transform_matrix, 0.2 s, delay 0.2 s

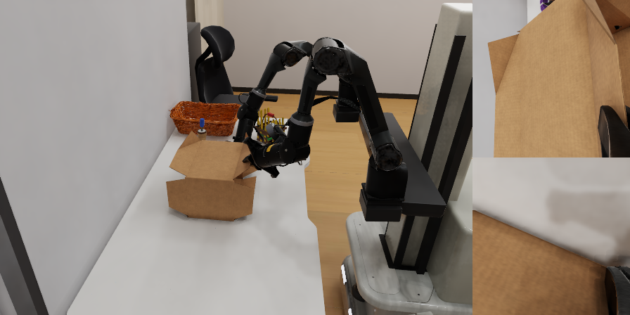R 404 -10 18, 13 62 -77, -92 -22 -34, 0. L 350 162 171, 61 -61 -50, -62 3 -78, 3. Camera 276 1183 758, 9 -87 -49, -99 -11 0
right matrix: 0.380 -0.915 0.134 0.404 -0.754 -0.222 0.618 -0.010 -0.536 -0.336 -0.775 0.018; gripper: 0.000
left matrix: -0.493 -0.621 0.609 0.350 -0.790 0.027 -0.612 0.162 0.364 -0.783 -0.504 0.171; gripper: 0.003

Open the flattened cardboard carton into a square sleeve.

right matrix: 0.376 -0.914 0.149 0.401 -0.788 -0.231 0.571 -0.056 -0.487 -0.332 -0.808 0.050
left gripper: 0.000
